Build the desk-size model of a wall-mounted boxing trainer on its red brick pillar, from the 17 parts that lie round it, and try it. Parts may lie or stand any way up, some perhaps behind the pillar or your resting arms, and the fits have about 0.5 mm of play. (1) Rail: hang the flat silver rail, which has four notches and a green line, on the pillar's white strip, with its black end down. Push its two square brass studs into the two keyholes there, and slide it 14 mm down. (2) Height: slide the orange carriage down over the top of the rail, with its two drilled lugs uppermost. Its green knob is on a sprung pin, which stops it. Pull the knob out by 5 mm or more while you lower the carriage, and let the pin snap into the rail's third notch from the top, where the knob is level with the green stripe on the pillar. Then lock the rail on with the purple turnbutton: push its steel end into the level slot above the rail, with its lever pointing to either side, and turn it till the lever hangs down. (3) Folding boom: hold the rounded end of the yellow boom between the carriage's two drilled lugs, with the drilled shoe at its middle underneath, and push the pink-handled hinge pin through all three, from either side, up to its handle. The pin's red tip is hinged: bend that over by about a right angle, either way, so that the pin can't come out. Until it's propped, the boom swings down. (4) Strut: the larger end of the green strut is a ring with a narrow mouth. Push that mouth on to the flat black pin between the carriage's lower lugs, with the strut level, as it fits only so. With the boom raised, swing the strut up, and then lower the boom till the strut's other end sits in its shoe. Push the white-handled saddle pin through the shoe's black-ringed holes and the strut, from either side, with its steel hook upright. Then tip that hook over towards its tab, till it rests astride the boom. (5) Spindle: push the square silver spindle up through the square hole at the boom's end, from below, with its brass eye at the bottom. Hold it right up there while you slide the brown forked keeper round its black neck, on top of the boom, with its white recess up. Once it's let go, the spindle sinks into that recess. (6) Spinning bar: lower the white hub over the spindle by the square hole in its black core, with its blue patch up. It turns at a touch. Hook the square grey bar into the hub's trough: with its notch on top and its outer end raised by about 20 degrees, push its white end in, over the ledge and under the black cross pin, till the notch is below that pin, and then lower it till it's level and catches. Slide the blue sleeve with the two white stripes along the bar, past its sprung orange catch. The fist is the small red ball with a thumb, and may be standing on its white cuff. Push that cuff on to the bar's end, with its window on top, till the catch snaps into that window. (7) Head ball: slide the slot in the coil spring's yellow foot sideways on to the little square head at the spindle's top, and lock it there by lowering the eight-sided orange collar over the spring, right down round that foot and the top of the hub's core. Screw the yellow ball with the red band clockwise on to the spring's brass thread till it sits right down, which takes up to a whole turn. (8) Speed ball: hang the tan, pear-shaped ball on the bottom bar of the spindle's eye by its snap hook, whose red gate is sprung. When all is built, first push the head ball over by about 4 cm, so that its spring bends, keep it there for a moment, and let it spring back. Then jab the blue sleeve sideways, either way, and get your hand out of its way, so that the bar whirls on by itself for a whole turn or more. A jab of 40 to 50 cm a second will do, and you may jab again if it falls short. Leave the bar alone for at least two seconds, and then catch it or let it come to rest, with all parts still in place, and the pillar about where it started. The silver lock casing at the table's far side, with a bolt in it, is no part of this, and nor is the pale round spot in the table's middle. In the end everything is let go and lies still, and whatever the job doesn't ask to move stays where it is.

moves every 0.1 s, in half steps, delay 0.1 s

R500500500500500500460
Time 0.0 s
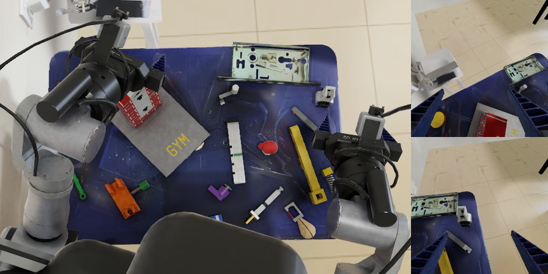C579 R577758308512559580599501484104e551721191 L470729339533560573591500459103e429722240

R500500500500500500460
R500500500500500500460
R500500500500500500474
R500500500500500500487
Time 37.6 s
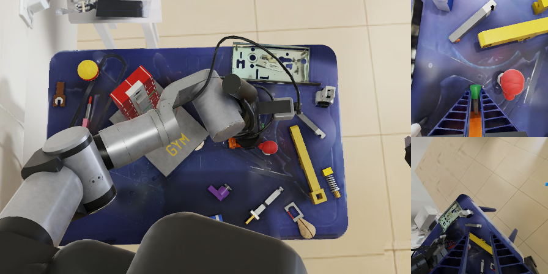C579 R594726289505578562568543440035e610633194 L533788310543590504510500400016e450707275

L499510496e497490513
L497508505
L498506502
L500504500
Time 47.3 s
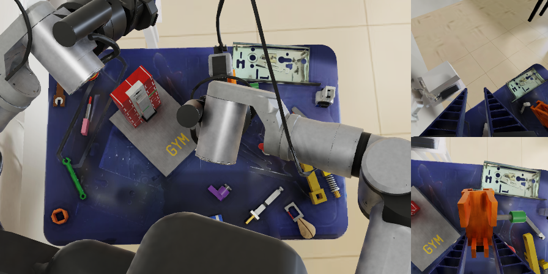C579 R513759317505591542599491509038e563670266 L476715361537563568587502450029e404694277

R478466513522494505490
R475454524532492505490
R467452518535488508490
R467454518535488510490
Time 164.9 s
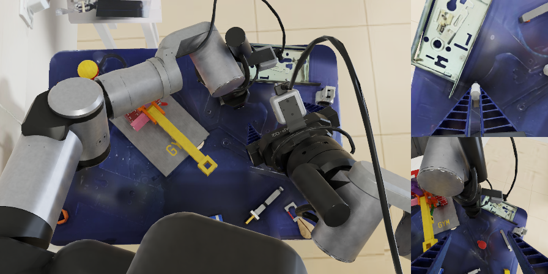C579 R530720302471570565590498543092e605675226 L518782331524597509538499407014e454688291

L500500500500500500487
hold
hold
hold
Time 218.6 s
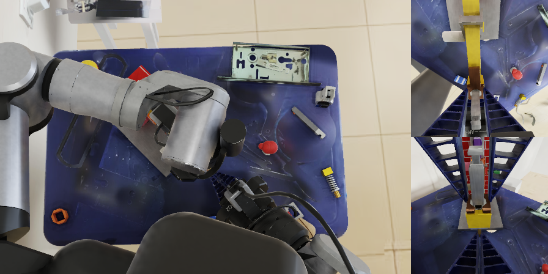C579 R502761281434538565570501571010e592703193 L501746284500600500571500570026e435672299

R500502500500500500540 L500500500500500500506
R500502500500500500522
R500500500500500500508
hold
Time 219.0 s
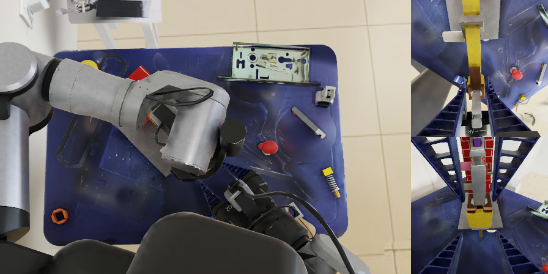C579 R502762281434538565570501571056e592703193 L501746284500600500571500570034e435672299

hold
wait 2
R505498495 L500492500
R510494490 L500484500
R532486480498502498500 L497458503
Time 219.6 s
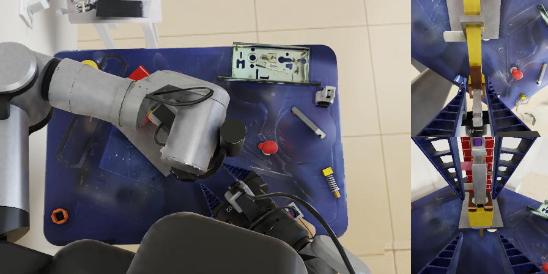C579 R503761280434538565570501571056e592702192 L501746284500600499571500570034e435672299

R550478474497504497500 L490436502500500498500
R539484481 L495450503
R535496508491508498500 L476462503498500492500
R546504531485514495500 L455460500495500489500e421464494
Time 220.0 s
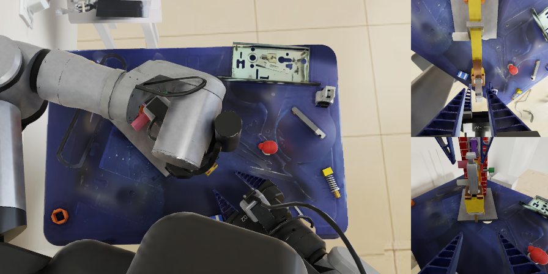C579 R511759276436541565572502569056e597696189 L498736284502600499571499570034e431666300

R550502540484514493500 L447456500495500487500e409462486
R531500526491510496500 L467472499496502493500
R526502523491510496500 L467474497496502491500
R538506530485514497500 L453464492495504487500
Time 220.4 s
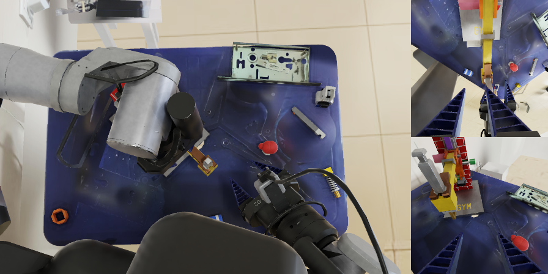C579 R519760282444550566579506561056e600693194 L489728284509599495572497570034e417660297

R544502539485514495500 L443460494495502487500
R528502524491508496500 L466476495496502493500
R526504523491508496500 L465476498496502493500
R537510526485514495500 L451466493493506489500
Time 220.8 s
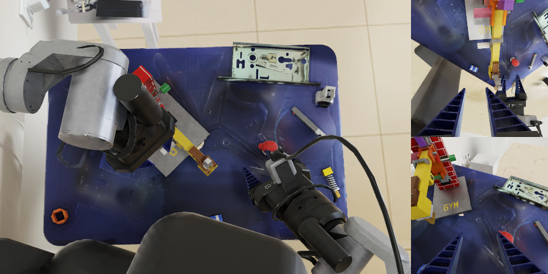C579 R526761288451557566584510554056e602691200 L480722282517598491573494568034e402655291

R545506537484516493500 L443460494493504487500
R528504522491510496500 L466476495496502493500
R528504522491510496500 L463478498496500493500
R537508528485514495500 L451468491493504487500
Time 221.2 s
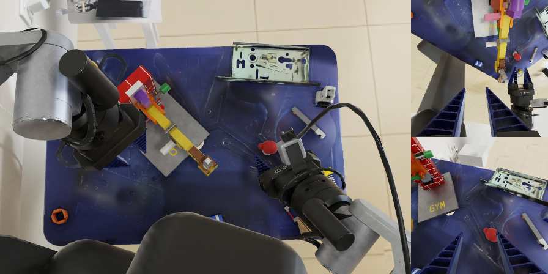C579 R533763293459565564589512544056e604688206 L471715281524596486575491566034e389646280

R541506536485516495500 L441464495493502489500
R526504523491510496500 L462478496494500493500
R531506528487514495500 L486494503
R546510539476522495500
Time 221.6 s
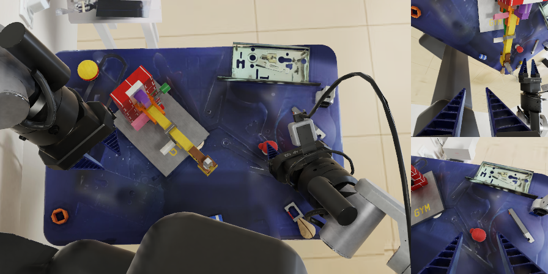C579 R540764299468573560593513534056e604686213 L462709280530594481575489565034e381635267

R535502535487514495500
R536504533486514493500
R547512536476522493500
R534502533488514494500
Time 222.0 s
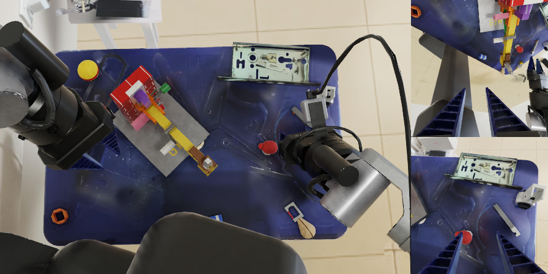C579 R549766305478583552597513519056e602685222 L462709280530593481575489565034e381635267

R534504533488514492500
R546510539477522491500
R532500534487514495500
R529502528488512494500
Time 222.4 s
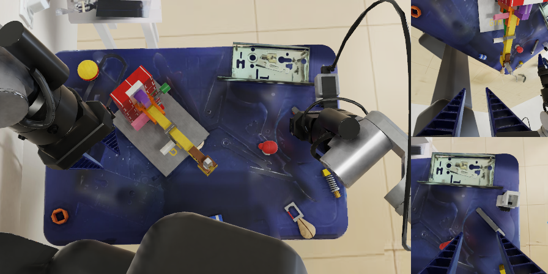C579 R556768312489589544599510506056e598684232 L462709280530593481575489565034e381635267

R533508527482516494500
R532504532486514493500
R522502517493508495500
R517504512493508497500
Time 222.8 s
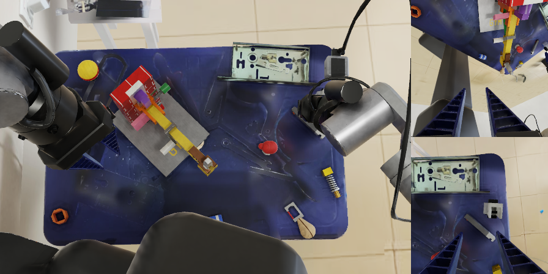C579 R562769317496593536600506496056e593683240 L462709280530593481575489565034e381635267

R517504512491508496500
R516502515491506496500
R513502511493506497500
R512502509495506497500
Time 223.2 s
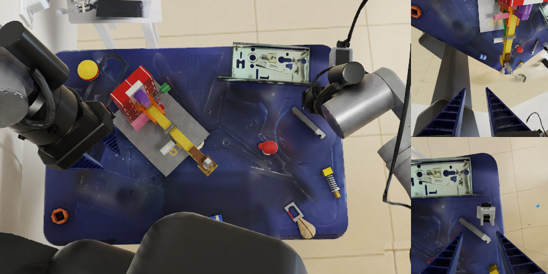C579 R565770319500595530600503491056e590683244 L462709280530593481575489565034e381635267

R510502508495504497500
R508502508495504497500
R508502508496504499500
R508502506496504499500
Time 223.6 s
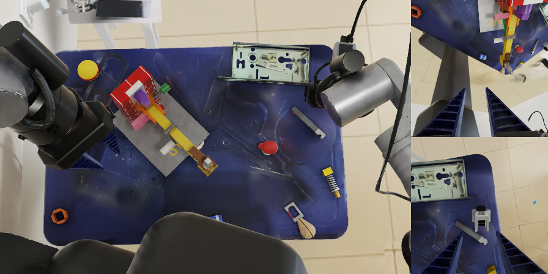C579 R567770321502596527599501488056e587682247 L462709280530593481575489565034e381635267

R507500503
hold
hold
hold
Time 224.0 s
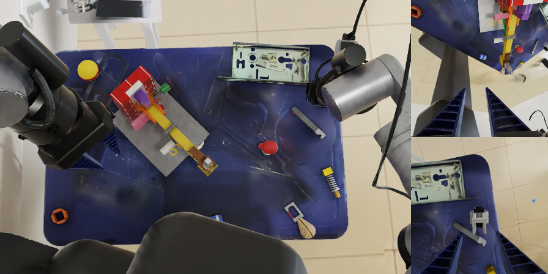C579 R568770322503597526599500487056e586682249 L462709280530593481575489565034e381635267

R499514504
R502528508
R502536508
R504536507
R503530505
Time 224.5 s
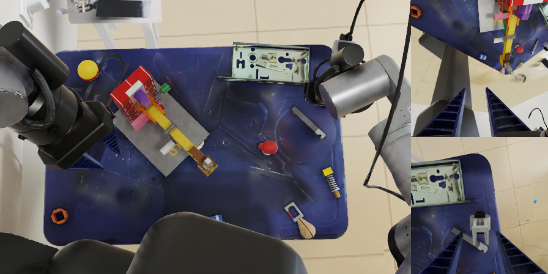C579 R568776323503597526599500487056e583684250 L462709280530593481575489565034e381635267

R505524505500498498500
R502514502
R500512502
R501514504
